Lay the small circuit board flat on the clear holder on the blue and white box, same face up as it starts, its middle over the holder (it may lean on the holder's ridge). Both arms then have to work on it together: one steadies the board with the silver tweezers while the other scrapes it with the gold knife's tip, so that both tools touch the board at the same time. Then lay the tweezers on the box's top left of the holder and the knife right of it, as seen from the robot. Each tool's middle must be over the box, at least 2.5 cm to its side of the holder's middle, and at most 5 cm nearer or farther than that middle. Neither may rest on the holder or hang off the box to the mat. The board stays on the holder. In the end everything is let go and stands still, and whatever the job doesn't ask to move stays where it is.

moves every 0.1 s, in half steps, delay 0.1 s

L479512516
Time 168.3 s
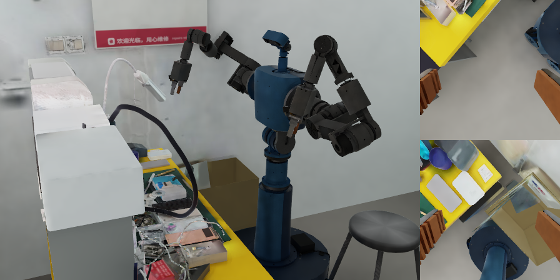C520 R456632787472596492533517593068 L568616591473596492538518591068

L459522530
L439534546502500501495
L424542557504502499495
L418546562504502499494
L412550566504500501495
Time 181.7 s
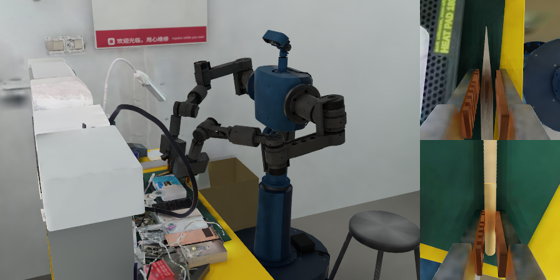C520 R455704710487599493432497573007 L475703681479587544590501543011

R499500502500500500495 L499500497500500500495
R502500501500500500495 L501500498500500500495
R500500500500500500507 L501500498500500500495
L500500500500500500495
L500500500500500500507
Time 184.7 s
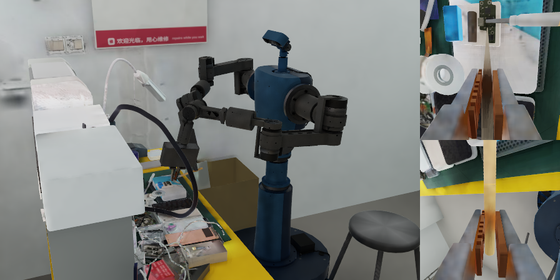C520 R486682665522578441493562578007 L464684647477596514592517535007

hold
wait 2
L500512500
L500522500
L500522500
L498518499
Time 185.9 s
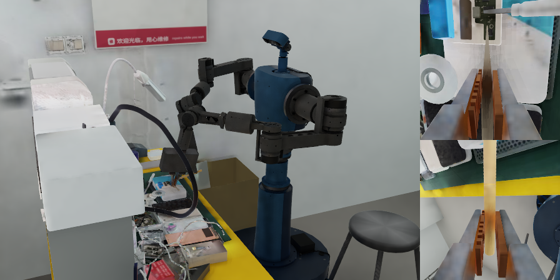C520 R485685665522578441493562578007 L464690647477596514592517535007

R496502511
R495502513
R495500513
R497500501
R501502492
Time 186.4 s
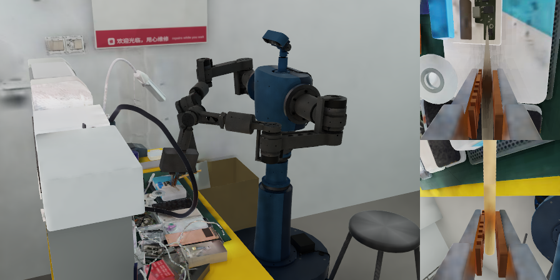C520 R485686667522578441493562578007 L464690647477596514592517535007

R505500487 L500502500
R508500484 L500502500
R503500497 L502502501
R498500510
R493500514
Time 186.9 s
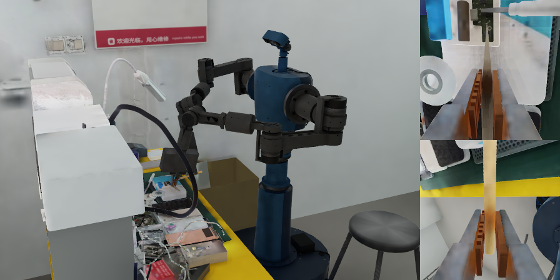C520 R486686665522578441492562578007 L464690647477596514592517535007

R493502512
R499502504
R502500494
R503500491
R506500489
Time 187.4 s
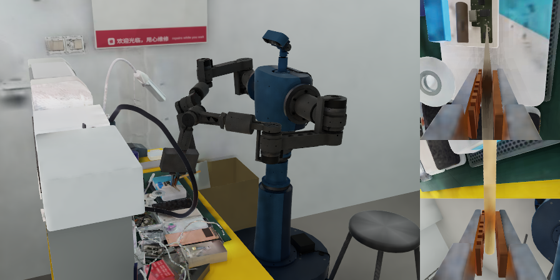C520 R484686667522578441493562578007 L464690647477596515592517535007

R505500491
R503500492
R501500496
hold
hold
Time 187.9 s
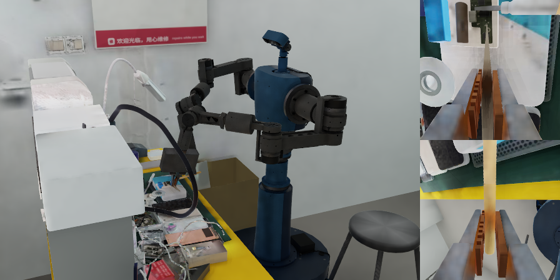C520 R485686665521578441493562578007 L464690647477596515592517535007

hold
R500486500
R500472500
R480478514507502505500 L499486502
R463488527515504512500 L500470500
R443510541523504523500 L498470499502488501500
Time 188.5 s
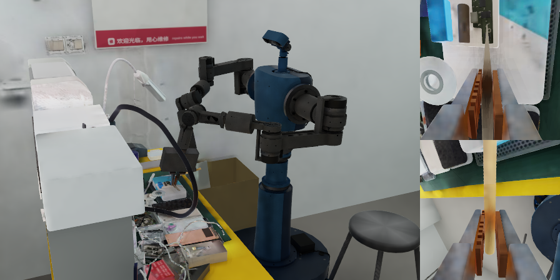C520 R483683667520580444492559581007 L464688647477596514592517535007

R427528554529504532500 L499476497504476499500
R439530546523504525500 L499490497507464498500
R456530533517502519500 L497502497510454497500
R477530517509500512500 L497506497511454500500
R494526506 L499506497510452502500
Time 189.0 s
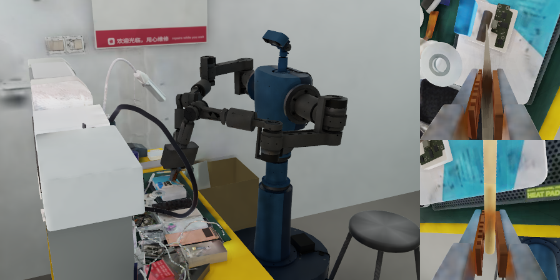C520 R468689678499592461484539591007 L464685647474596513576512564007

R499520502 L498506495510452502500
R500514500 L497506497510454502500
R500506500 L498506495509452503500
L498504495509452503500
L497504497509454505500
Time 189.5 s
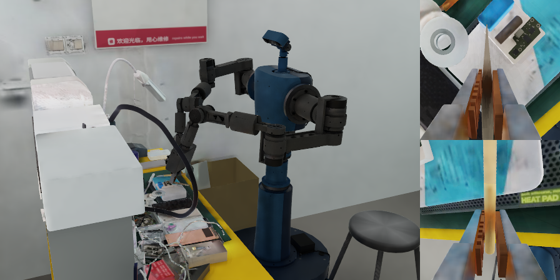C520 R468693678499592461484538591007 L463686646467594509538505593007

L497506497506454506500
L499508497505462504500
L499510497505472504500
L499520497503484503500
L499528502
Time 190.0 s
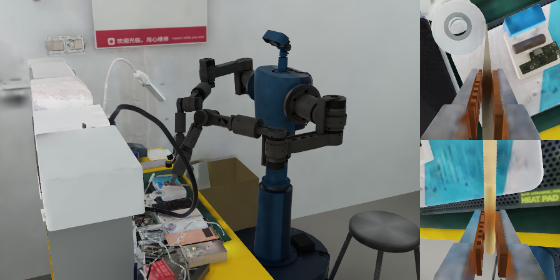C520 R468693678499592461484538591007 L463689646461592501502500600007

L500522500
L500514500
L500506500
hold
hold
